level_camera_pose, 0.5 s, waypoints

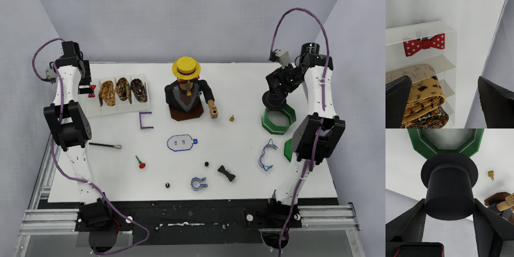R 357 778 629, -34 83 44, -75 4 -66, 69. L -439 852 728, -35 83 43, -15 -51 85, 85. Camera 962, 2 87 50, 100 -3 0
R589695407466583544425504434069 L390713432465583543485449585085

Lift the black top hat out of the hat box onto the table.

R570708422472585544416501446028 L390713432465583543485449585086
